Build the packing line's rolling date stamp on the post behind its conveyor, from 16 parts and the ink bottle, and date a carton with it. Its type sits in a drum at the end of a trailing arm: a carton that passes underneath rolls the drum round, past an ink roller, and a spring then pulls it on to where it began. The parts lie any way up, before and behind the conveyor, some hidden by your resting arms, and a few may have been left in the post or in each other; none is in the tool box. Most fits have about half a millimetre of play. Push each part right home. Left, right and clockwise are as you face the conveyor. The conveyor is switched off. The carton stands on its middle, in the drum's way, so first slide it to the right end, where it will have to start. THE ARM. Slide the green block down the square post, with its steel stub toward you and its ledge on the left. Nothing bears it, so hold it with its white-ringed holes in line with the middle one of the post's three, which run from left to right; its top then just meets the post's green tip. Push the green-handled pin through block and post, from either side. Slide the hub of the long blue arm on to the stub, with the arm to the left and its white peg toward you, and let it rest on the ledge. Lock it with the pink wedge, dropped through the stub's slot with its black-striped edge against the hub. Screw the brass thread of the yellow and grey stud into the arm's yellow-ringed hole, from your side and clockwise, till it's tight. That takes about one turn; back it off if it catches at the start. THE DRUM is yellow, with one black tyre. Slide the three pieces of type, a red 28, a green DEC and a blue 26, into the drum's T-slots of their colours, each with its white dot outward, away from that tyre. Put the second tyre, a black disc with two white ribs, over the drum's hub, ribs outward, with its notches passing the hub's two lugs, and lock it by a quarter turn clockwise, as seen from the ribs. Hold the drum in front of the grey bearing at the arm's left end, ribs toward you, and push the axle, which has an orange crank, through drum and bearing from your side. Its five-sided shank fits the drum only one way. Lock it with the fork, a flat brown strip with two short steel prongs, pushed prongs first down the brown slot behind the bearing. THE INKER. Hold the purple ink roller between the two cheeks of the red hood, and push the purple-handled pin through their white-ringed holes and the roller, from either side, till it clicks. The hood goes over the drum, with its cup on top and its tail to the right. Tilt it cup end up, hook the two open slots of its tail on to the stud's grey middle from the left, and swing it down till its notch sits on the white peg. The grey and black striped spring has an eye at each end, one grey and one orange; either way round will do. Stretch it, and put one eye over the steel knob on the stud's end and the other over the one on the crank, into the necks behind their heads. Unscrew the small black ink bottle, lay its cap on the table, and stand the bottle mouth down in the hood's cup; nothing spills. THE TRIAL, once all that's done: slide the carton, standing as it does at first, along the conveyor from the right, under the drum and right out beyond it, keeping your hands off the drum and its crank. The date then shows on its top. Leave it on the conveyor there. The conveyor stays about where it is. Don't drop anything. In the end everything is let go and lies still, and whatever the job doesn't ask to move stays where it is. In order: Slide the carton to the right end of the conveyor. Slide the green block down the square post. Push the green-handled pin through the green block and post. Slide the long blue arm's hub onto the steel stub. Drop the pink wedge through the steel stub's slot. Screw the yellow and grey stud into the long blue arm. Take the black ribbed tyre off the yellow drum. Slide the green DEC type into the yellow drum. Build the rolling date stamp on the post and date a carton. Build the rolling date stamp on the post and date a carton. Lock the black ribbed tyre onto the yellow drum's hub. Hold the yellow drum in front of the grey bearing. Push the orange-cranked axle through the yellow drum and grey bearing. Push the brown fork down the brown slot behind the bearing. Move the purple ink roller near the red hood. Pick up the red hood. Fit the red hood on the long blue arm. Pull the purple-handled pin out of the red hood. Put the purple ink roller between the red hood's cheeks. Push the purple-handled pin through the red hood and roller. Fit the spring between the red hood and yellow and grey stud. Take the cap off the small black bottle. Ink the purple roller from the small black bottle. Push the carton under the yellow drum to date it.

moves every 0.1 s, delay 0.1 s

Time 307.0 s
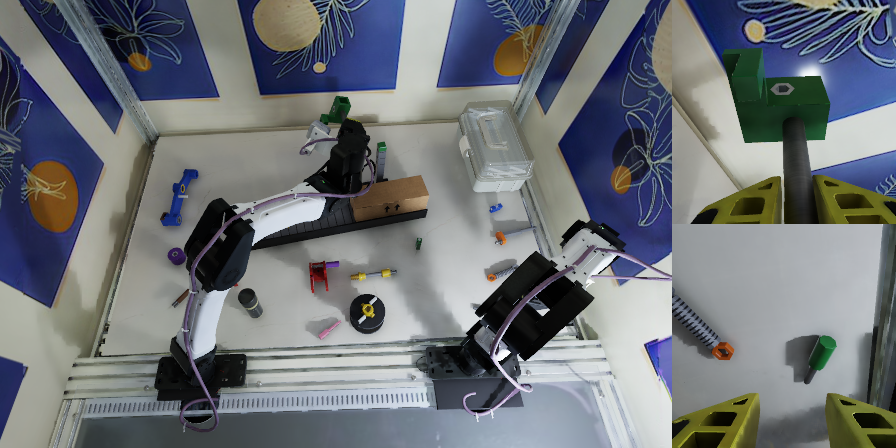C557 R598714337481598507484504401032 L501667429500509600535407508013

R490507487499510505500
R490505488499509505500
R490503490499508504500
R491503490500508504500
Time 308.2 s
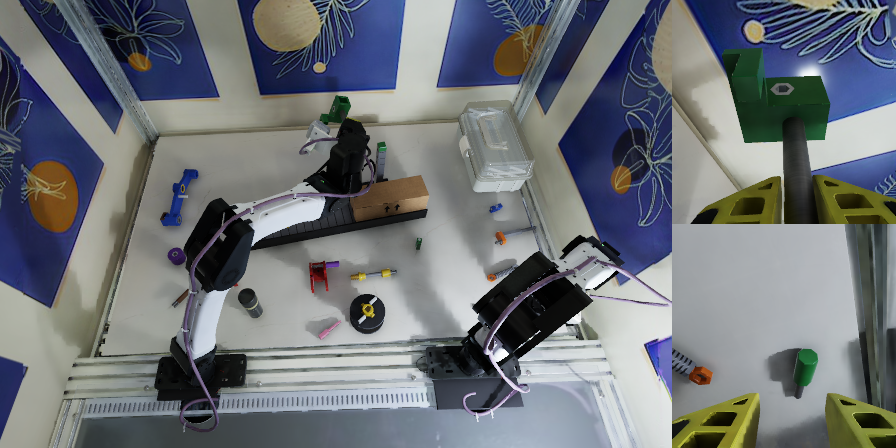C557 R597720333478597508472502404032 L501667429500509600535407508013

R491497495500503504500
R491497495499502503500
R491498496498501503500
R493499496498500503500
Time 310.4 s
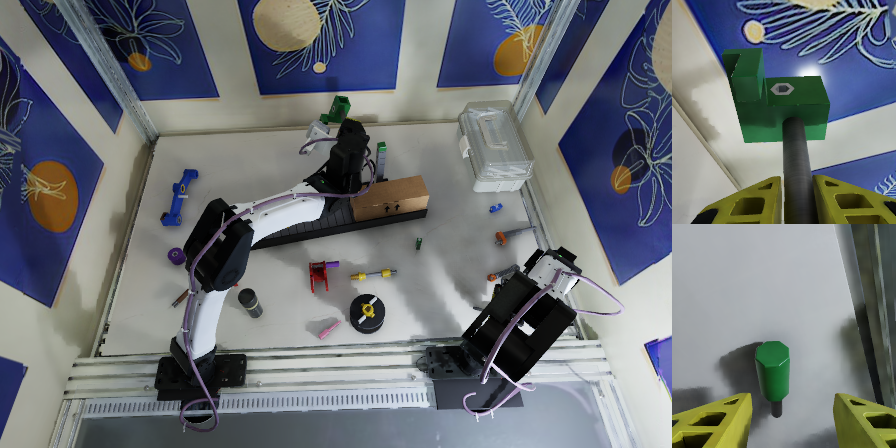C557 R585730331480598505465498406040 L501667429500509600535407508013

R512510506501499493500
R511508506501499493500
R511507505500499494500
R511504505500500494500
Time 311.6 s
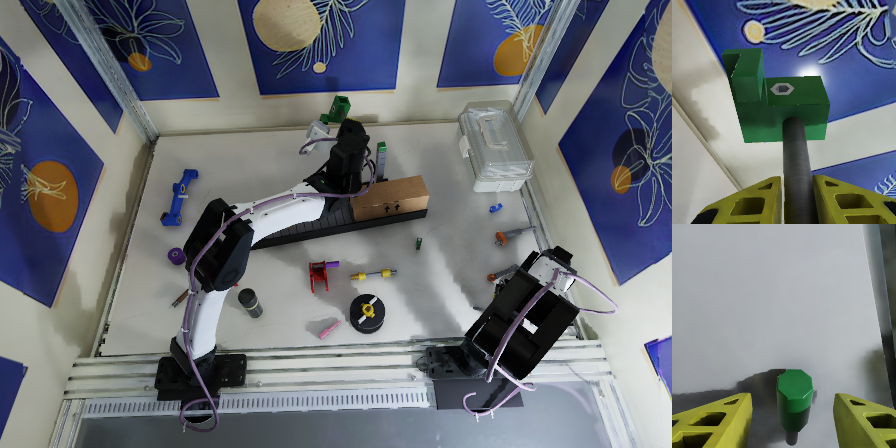C557 R588733333486599506465501406040 L501667429500509600535407508013

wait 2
R501500498
R502500497
R502500498
R502500498
R501500499
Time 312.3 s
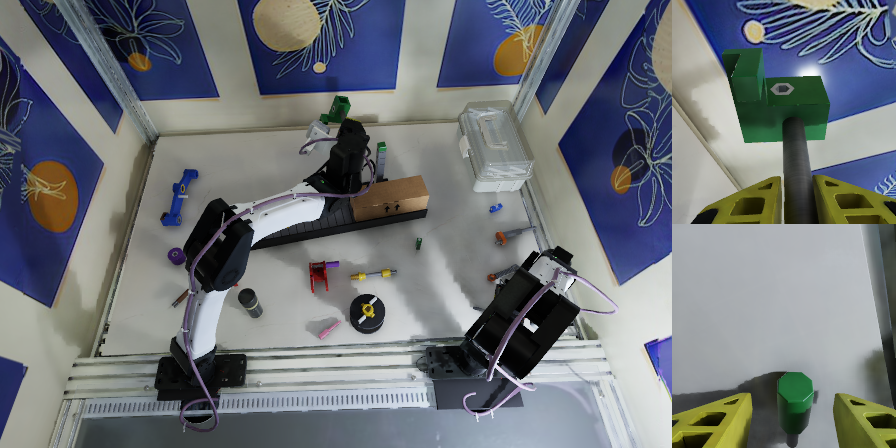C557 R588733333486599506465501406040 L501667429500509600535407508013

R502500499
hold
hold
hold
hold
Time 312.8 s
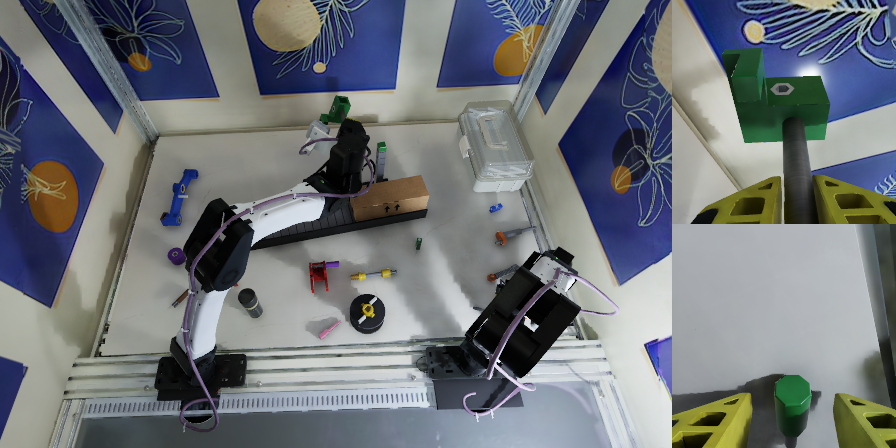C557 R589733332486599506465500406040 L501667429500509600535407508013

hold
hold
R500499500500501500467
R500499500500501500467
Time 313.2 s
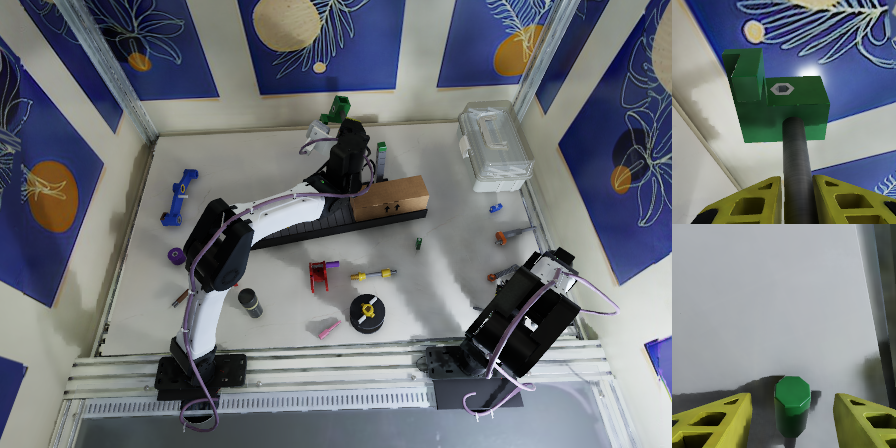C557 R589733332486599506466501406033 L501667429500509600535407508013

R500499500500501500483
R500499500500501500492
R500499500500501500492
R500499500500501500492
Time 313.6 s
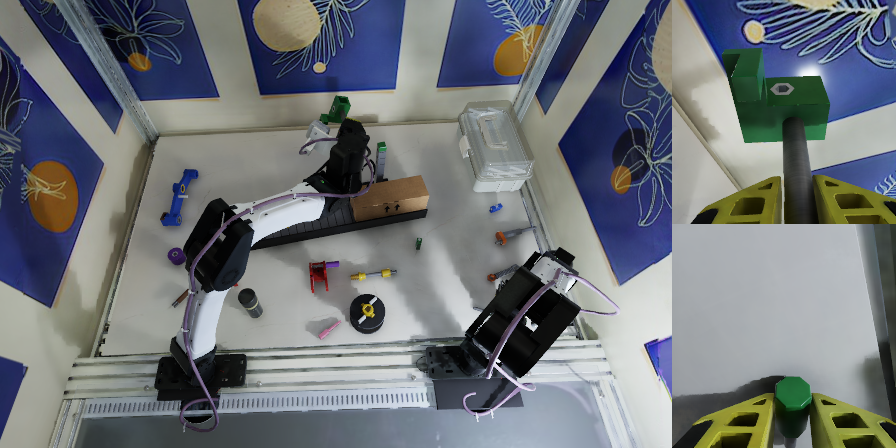C557 R589733332486599506466501406015 L501667429500509600535407508013

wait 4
R499490501 L514500493501500495490
R499480501 L527499486502501490490
R499477501 L530498484503501488490
R494476514504497500490 L536497482504500485490
R487478524506495501490 L536497485504498482490
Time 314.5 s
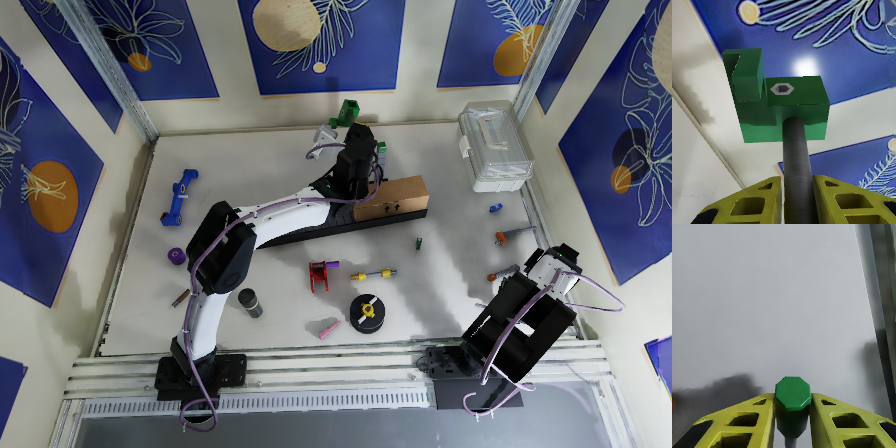C557 R590729333488599507465503406015 L508667424505509600531405507013

R483480530508494502490 L534498489505497480490
R483480537511495502490 L532503489504497481490
R482481542513496503490 L531507489504497481490
R482482547515495503490 L530506489504496481490
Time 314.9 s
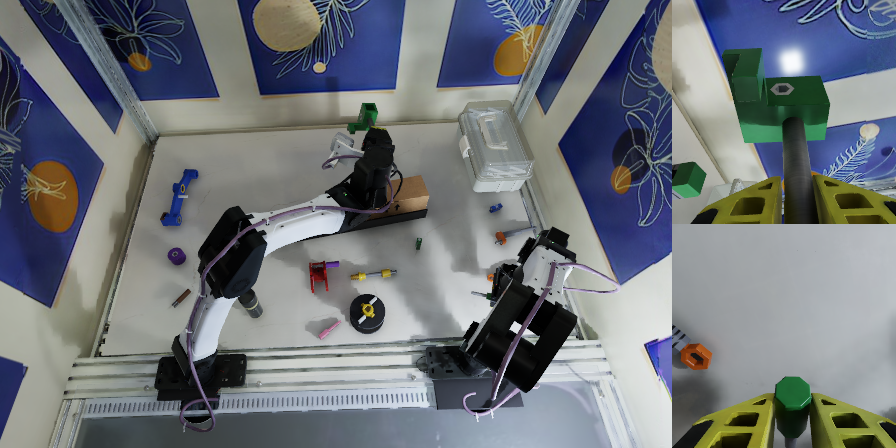C557 R586724341488599512472508404015 L518664418507505600518402503013

R488485541514497502490 L523504493504496484490
R488485544515497502490 L516510497503496487490
R486484547516496502490 L510516500502496489490
R483481554518494502490 L508521502502496490490
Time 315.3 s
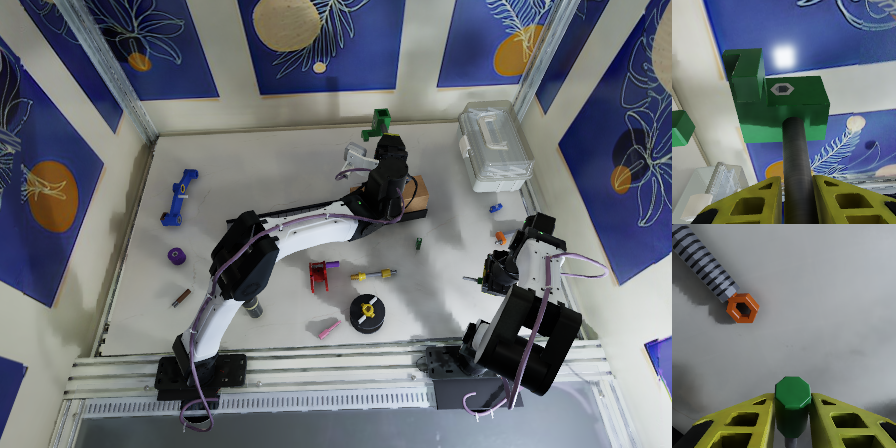C557 R582721349486597520477516404015 L525665415508502600508400501013

R487484547516496502490 L508520502502497492490
R487483548516496502490 L508522501502497494490
R485482550516495502490 L507523500501498495490
R481480556518493502490 L506527500501498495490
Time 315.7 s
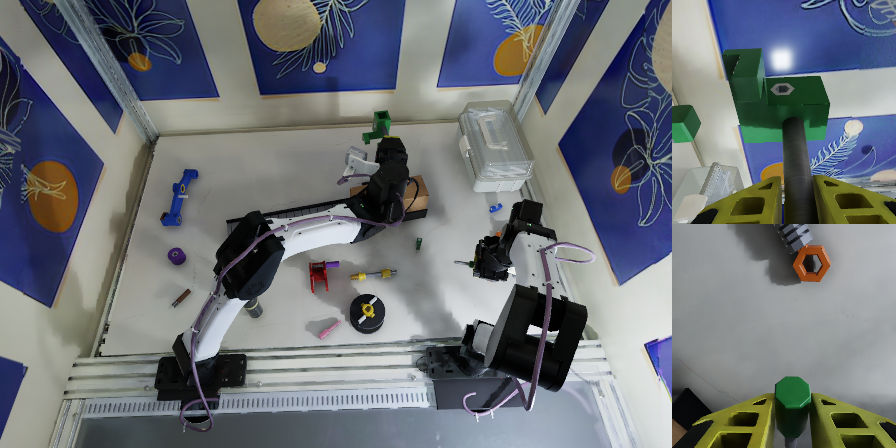C557 R578719359485595529482526405015 L525667415507500600504400500013

R485481548517494502490 L505528500500498496490
R485481549517494503490 L505528500500498497490
R483479551518493503490 L506527501
R479477558519492503490 L506525501
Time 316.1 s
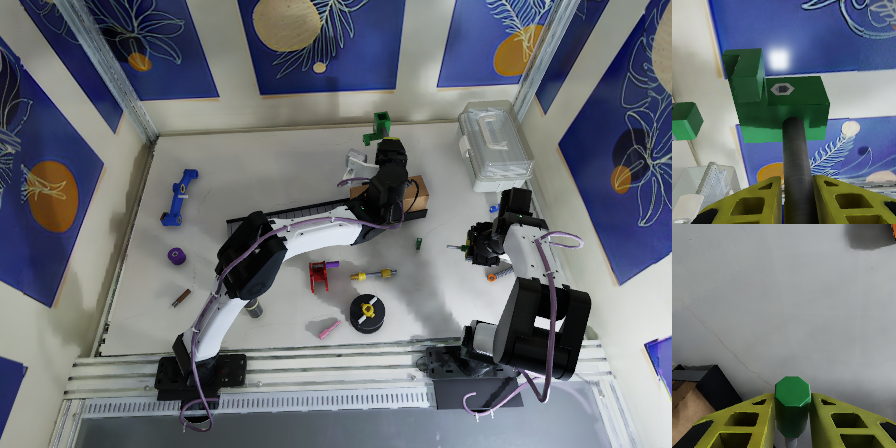C557 R574716369482591537487535407015 L525668415506499600502400499013

R482478550518493503490 L505524500
R483477551518493503490 L505523500
R481476553519492502490 L505520500
R477475559520491502490 L503513500
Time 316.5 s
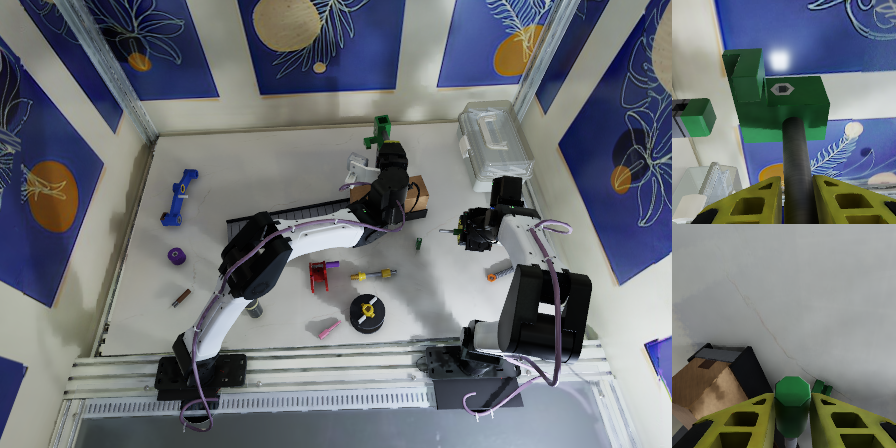C557 R570713380479587545491544411015 L526672415506499600501400499013

R480476550518492502490 L500504500
R481475550519492503490 L499496500
R480473552520492503490 L498495500
R475472558522490503490 L499497500
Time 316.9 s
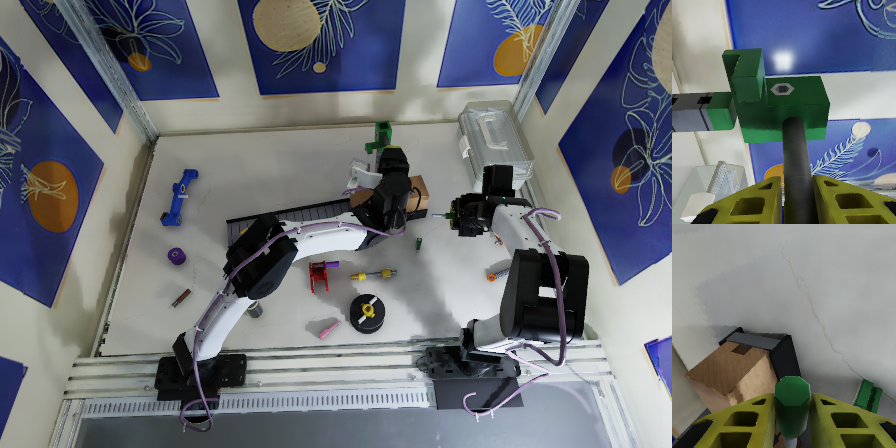C557 R566711391477582552496553415016 L527675415505500600500400500013

R478474549519491503490 L499497500
R478472550520491503490 L499497500
R477470552521491503490 L500498500
R473469558522489503490 L500498500
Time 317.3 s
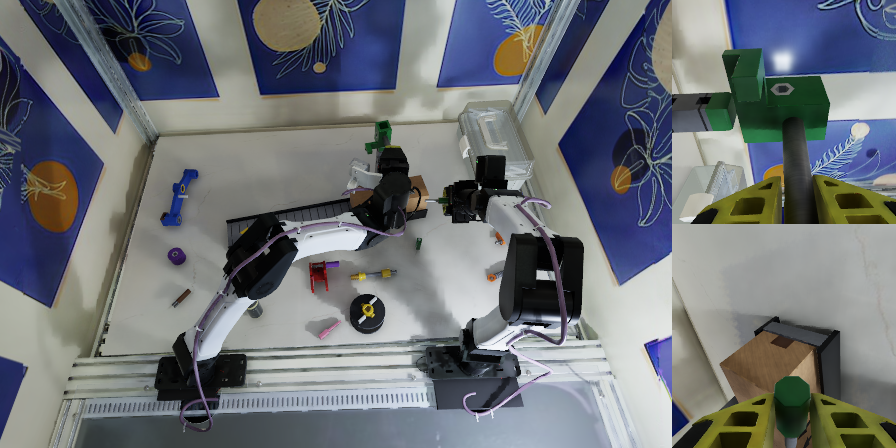C557 R563708401473576559500562421016 L527675415505499600500400499013

R475471549520490502490 L500498500
R475470549521490502490 L499498500
R475469549521490502490 L500498500
R474469551521489502490 L500498500
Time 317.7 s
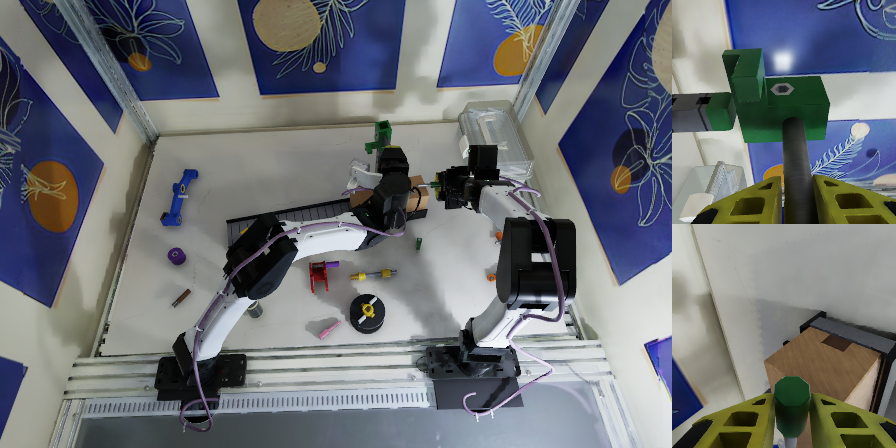C557 R558705412469569565504570428016 L527675415505499600500400499013

R475470547520490502490 L500498500
R477471540519490502490 L500498500
R478473535518491501490
R479475532517491501490
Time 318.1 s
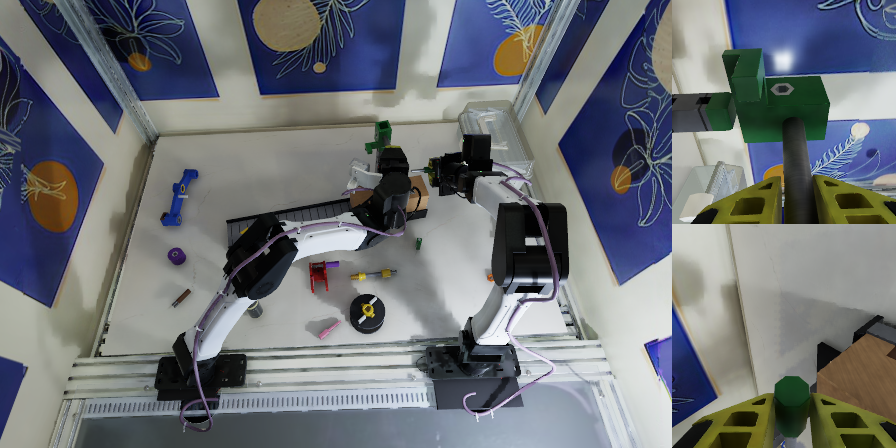C557 R555702422465562570506576435016 L527675415505499600500400499013

R480476529516491501490
R481476526515491501490
R481477524515492500490
R481477523514492500490
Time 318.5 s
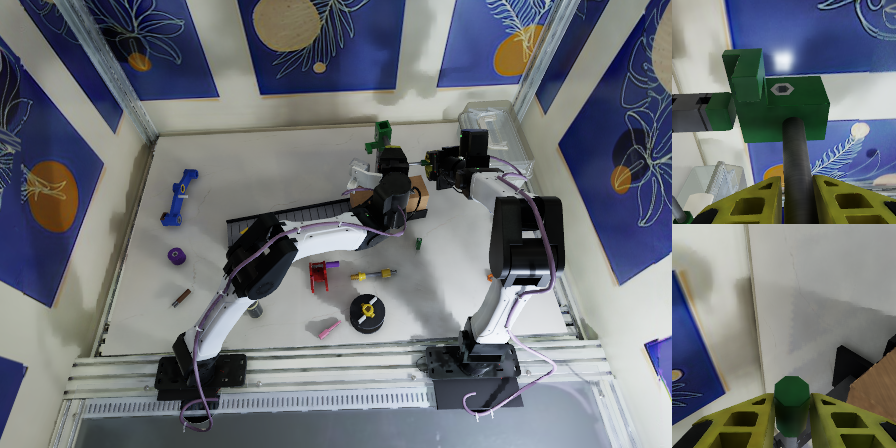C557 R553701427463559572506579439016 L527675415505499600500400499013

R481478523514491500490
R482479522514492500490
R483480519513492500490
R484481516512493500490
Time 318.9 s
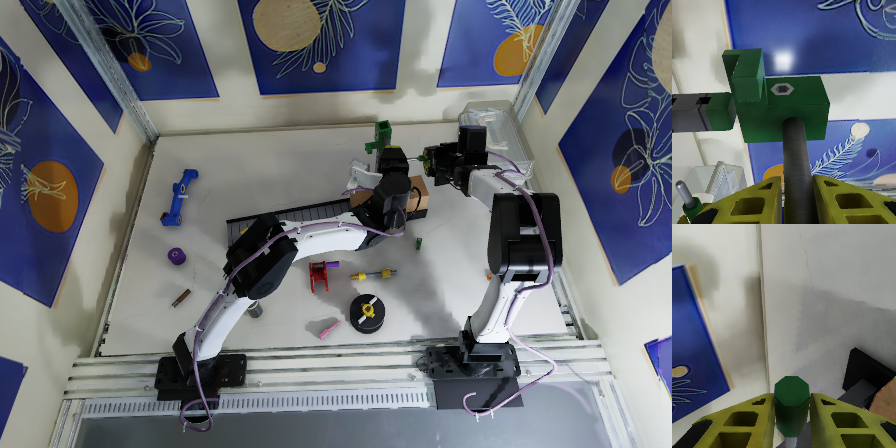C557 R552700429462556573507581441016 L527675415505499600500400499013

R484481515512493500490
R485481514512493500490
R485481514511493500490
R485482513511493500490
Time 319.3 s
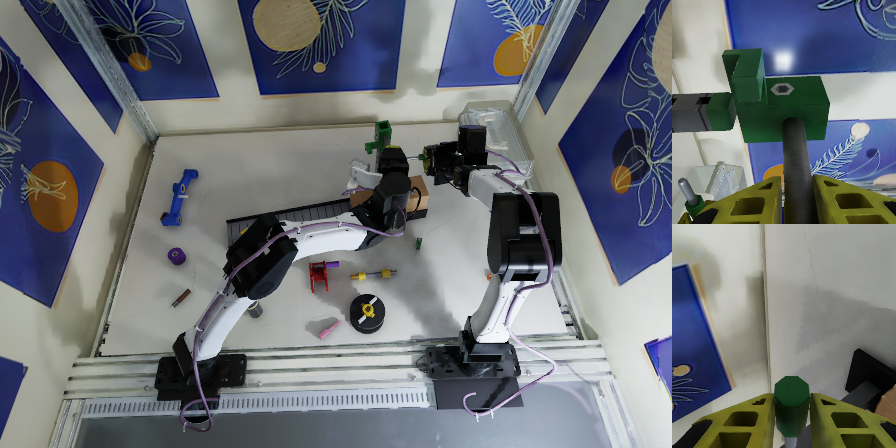C557 R552699430462555574507582443016 L527675415505499600500400499013

R487484512510494499490
R491487509508496499490 L499498500
R497490507506498500490 L499498500
R500493504504499500490 L500498500
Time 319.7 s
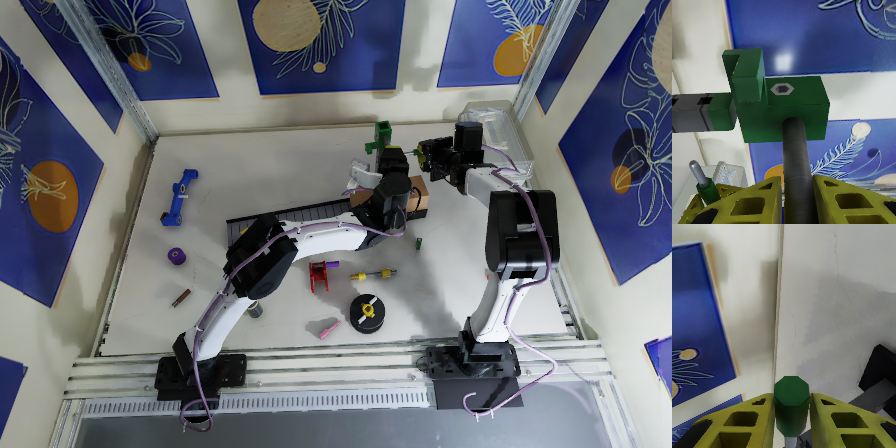C557 R548696433457550575510585449016 L527675415505500600501400500013

R501497502 L499498500
L499498500
R502501500 L499498500
R502502500
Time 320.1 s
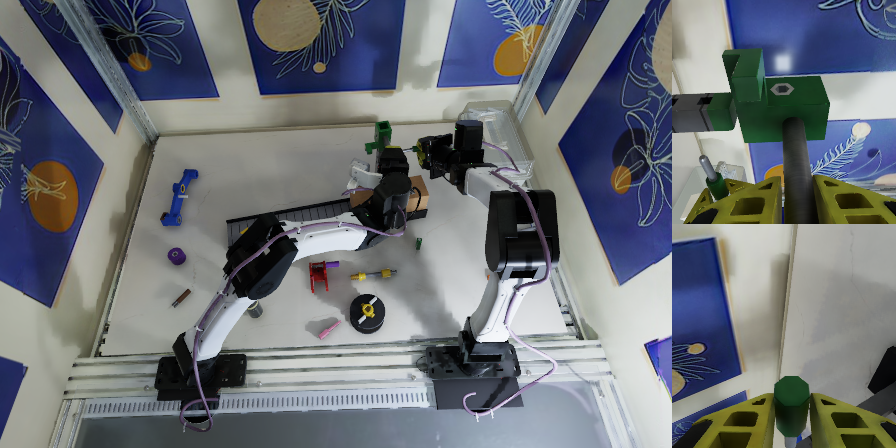C557 R548695433457548576511587452016 L527675415505500600501400500013

R502502500 L499498500
R502502500 L499498500
R502501500
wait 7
R500502499
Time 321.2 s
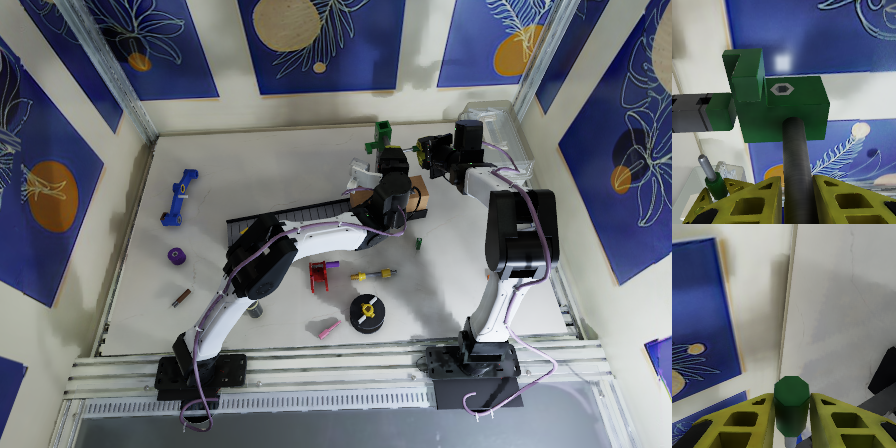C557 R548695434457548576511587452016 L527674415505500600500400500013

R500502499
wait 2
L500503500
L501506500
L501508500
L501510500
L501510500
